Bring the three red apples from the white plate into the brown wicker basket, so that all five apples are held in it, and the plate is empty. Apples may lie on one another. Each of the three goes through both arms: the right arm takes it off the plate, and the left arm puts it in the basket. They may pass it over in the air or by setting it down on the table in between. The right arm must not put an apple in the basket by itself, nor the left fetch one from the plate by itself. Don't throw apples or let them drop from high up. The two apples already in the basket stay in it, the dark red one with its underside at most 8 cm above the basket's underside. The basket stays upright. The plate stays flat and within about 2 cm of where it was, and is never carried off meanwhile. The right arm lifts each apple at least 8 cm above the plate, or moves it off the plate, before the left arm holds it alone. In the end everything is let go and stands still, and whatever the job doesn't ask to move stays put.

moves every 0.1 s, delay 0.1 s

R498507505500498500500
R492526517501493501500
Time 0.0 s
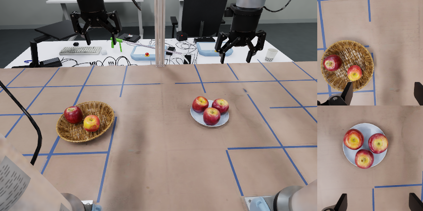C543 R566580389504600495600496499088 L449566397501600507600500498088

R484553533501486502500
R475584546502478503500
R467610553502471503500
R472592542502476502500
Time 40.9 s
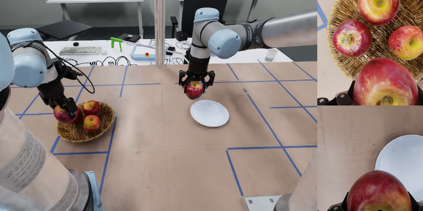C543 R537622401500600500600500495076 L405626370500600500592500461076

R488517499 L500513501
R487519498 L500514501
R487520498 L500515501
R486520498 L500515501
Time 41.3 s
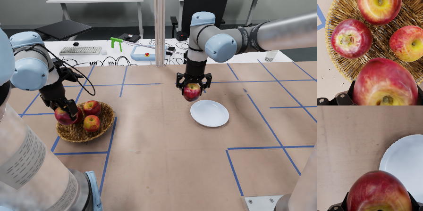C543 R535625401500600500600500495076 L405629370500600500592500462076

R486520498 L500515501
R486520498 L500515500
R486520497 L500515500
R486521497 L500515500
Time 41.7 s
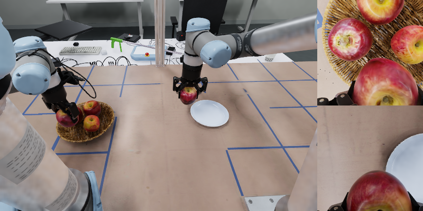C543 R531630401500600500600500495076 L405633370500600500592500462076

R486521497 L500515501
R487521497 L500515501
R487521498 L500515501
R487521498 L500515501
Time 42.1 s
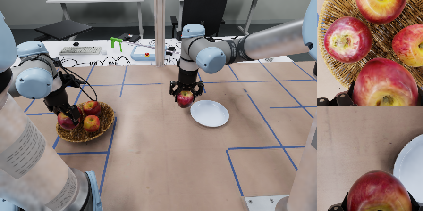C543 R528635400500600500600500495076 L405636370500600500592500462076

R488521498 L500515500
R489522498 L501515500
R490522498 L501515500
R491523498 L501516500
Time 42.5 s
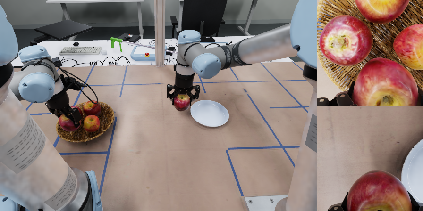C543 R524640400500600500600500495076 L405640370500600500592500462076

R493523498 L500516500
R495524498 L500516500
R497524498 L500515500
R498522498 L500515500
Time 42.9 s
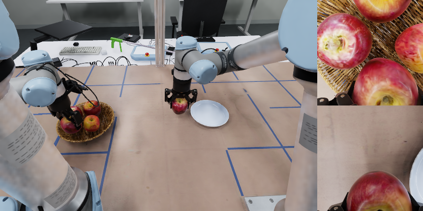C543 R523645400500600500600500495076 L405643370500600500592500462076

R499520499 L500514500
R500515499 L500512500
R500512499 L500510501
R500508499499500500514 L500507501500500500514
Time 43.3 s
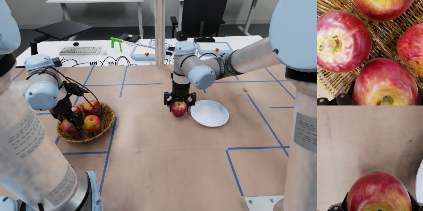C543 R523649400500600500600500495076 L405646370500600500592500462076

R500505499499500500512 L500504500500500500512
R500503498499500500512 L500502500500500500512
R500501499500500500512 L500501500500500500512
R501497499500500500512 L500497500500500500509
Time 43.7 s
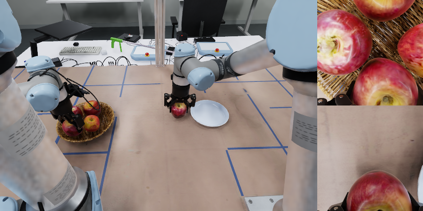C543 R522651400500600500600500495088 L405647370500600500592500462088

R501492499 L500493500
R501480499 L501480500500498500500
R502468499 L501468501500496500500
R516456497 L515457504500494500500
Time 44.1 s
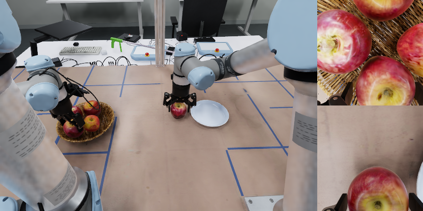C543 R523649399500600500600500495088 L405646370500600500592500462088

R530449495 L530450508500493500500
R545447492 L546448511500492500500
R555449489 L557449513500492500500
R562451486 L564450515500492500500
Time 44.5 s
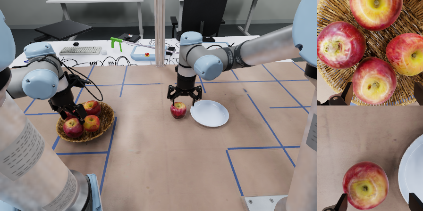C543 R530637399500600500600500495088 L413634372500600500595500468088

R565453485 L568452515500492500500
R567454485 L570453516500492500500
R568454485 L571453516500492500500
R568455485 L571453516500492500500
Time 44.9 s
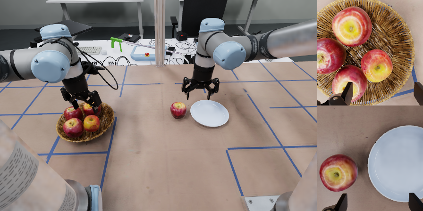C543 R546625396500600500600500495088 L429622376500600500597500474088

R568455484 L572453516500492500500
R564457485 L568456515500492500500
R559460486 L563459514500492500500
R548468488 L551467511500493500500
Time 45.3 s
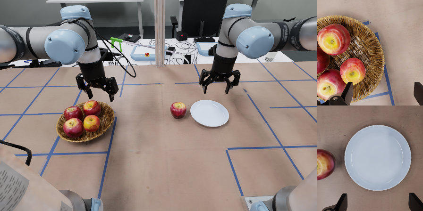C543 R560616393500600500600500495088 L444613380500600500598500480088

R538474490 L541474508500493500500
R525483493 L527482505500495500500
R516489495 L517489503500497500500
R508494497 L509493501
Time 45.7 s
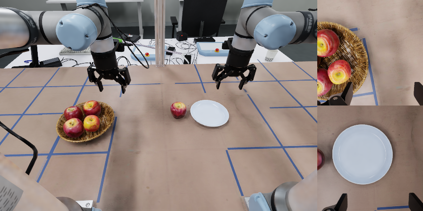C543 R571609391500600500600500495088 L455606383500600500599500486088

R504497498 L504496501
R502498499 L502497500
hold
hold
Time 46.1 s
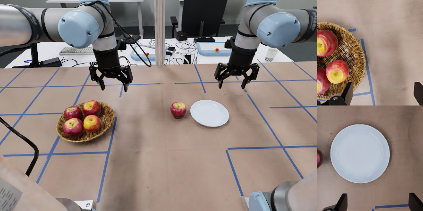C543 R572608391500600500600500495088 L456605383500600500599500487088

hold
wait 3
L507502505
L527508517500497500500
L558519533500495500500
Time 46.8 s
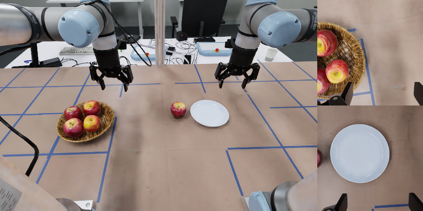C543 R572608390500600500600500495088 L456605383500600500599500487088

L594534547500492500500
L629550552500490500500
L610544541500491500500
L627556534500490500500
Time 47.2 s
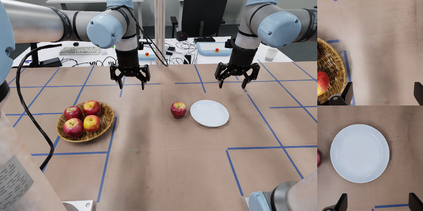C543 R572608390500600500600500495088 L479613395500600500600500494088

L594543521500493500500
L607552514500492500500
L607555506500493500500
L595550502500494500500
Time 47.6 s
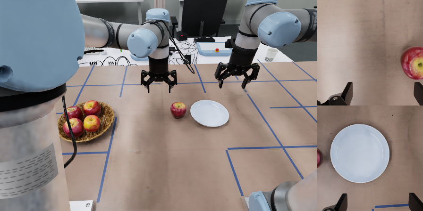C543 R572608390500600500600500495088 L501623400500600500600500499088

L570538499500496501500
L543525498
L523515499
L511508500
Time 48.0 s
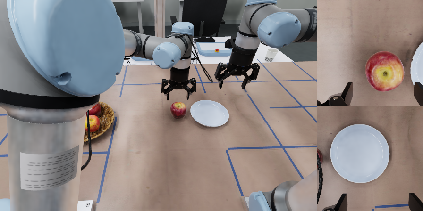C543 R572608390500600500600500495088 L520632400500600500600500503088

L505505500
L502503500
hold
hold
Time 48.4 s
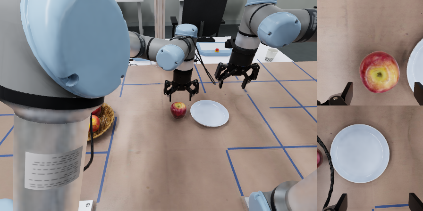C543 R572608390500600500600500495088 L522634400499600500600501504088

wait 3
L499505500
L498510499
L498516498
L497520498
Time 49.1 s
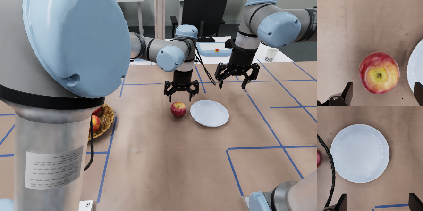C543 R572608390500600500600500495088 L522635400499600500600501504088

L497522498
L497522499
L498523499
L498523499
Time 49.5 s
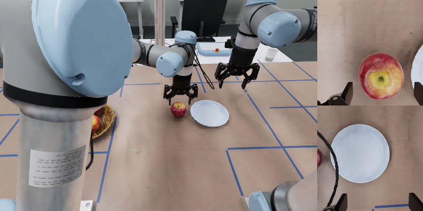C543 R572608390500600500600500495088 L522640400499600500600501504088

L499523500
L499523500
L499523500
L499523500
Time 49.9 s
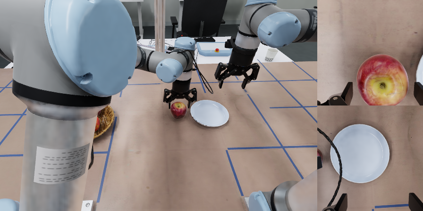C543 R572608390500600500600500495088 L521646400499600500600501504088

L499521500
L499519500
L499515500
L499512500
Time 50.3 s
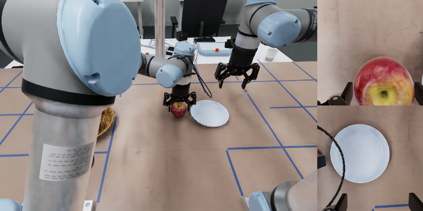C543 R572608390500600500600500495088 L521650400499600500600501504088

L500508500500499500492
L500505500500499500492
L500502500500499500460
L499499500500500500460
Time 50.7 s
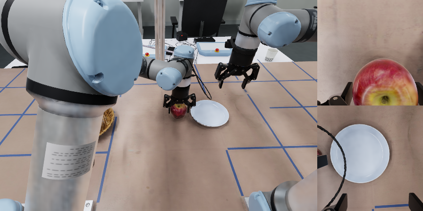C543 R572608390500600500600500495088 L521652400499600500600501504084

L499495500500500500460
L499491500500500500460
L493480499500498500460
L487469499500495500460
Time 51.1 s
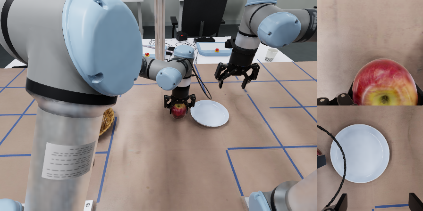C543 R572608390500600500600500495088 L521652399499600500600501504075

L469458499500493499460
L452452497500492500460
L438449496500491500490
L429447495500491500490
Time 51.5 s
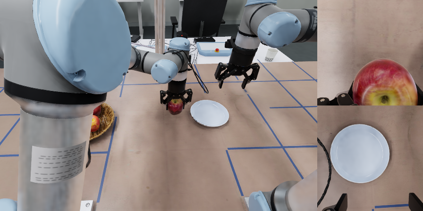C543 R572608390500600500600500495088 L515643399500600500600500509075

L443459495500493500490
L440459495500493500490
L438459495500493500490
L431455494500492500490
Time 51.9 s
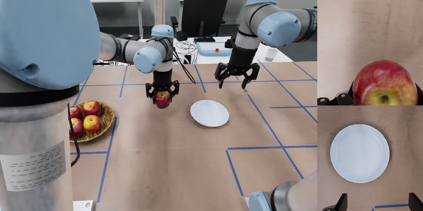C543 R572608390500600500600500495088 L498631398499600500599501516075

L426451494500491500490
L427452494500491500490
L430454494500490499490
L443463495500492499490
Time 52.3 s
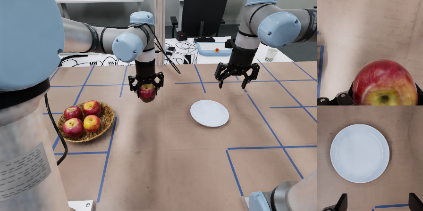C543 R572608390500600500600500495088 L483621397499600500597501523075

L454470495500493499490
L470480497500495500490
L482487498500497500490
L490493498
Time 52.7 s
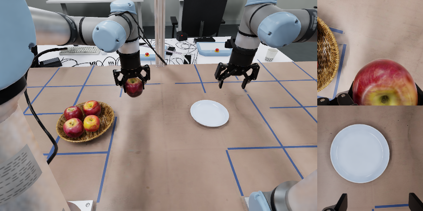C543 R572608390500600500600500495088 L471614396500600500596500529075

L495496499
L497498499
L498498499
hold
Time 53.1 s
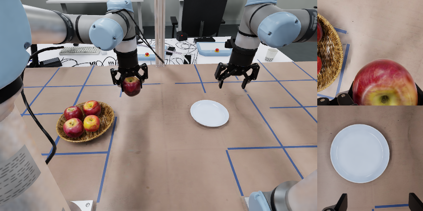C543 R572608390500600500600500495088 L470613396500600500595500530075

hold
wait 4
L496504500
L491506500
L486509500
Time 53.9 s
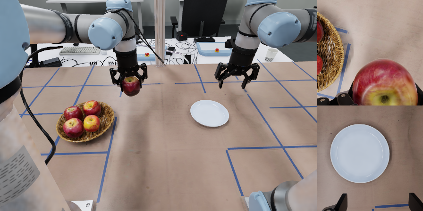C543 R572608390500600500600500495088 L469613395500600500595500530075

L483510500
L481511499
L481511499
L480511499
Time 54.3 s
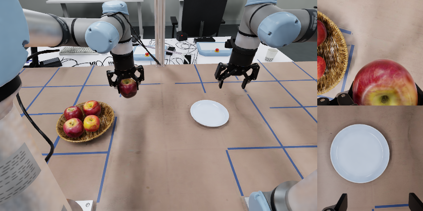C543 R572608390500600500600500495088 L465615395500600500596500530075

L480511499
L480511499
L480512499
L480512499
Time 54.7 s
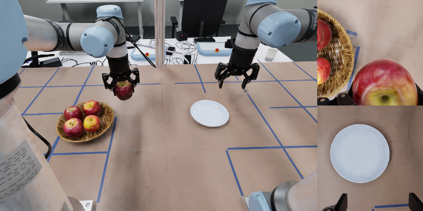C543 R572608390500600500600500495088 L460618394500600500596500530075

L480512499
L480511499
L480511499
L480511499
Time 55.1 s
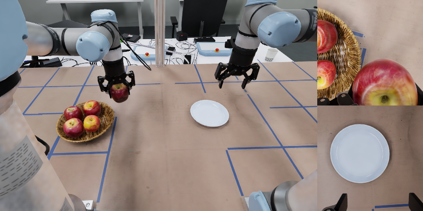C543 R572608390500600500600500495088 L455621394500600500596500530075

L480511499
L480512500
L480512500
L480512500
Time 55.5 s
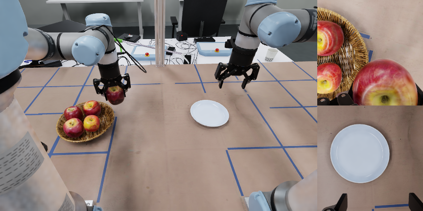C543 R572608390500600500600500495088 L451623394500600500596500530075

L480512499
L480512499
L480512499
L480511499
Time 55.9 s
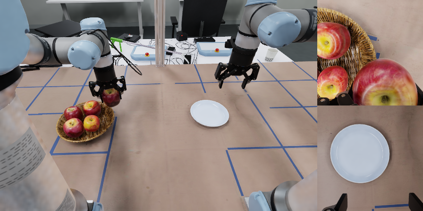C543 R572608390500600500600500495088 L445627393500600500596500530075

L480512499
L480512499
L481513499
L482515499
